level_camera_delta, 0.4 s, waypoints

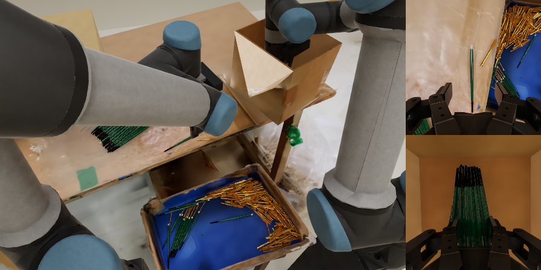R 238 678 726, 13 98 -16, -79 0 -62, 36. L -42 649 525, 0 100 -1, 55 0 -84, 60. Camera 969, 0 80 60, 100 0 0

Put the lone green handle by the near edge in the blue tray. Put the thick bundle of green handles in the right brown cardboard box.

R500504500499500500464 L498501503500500501501
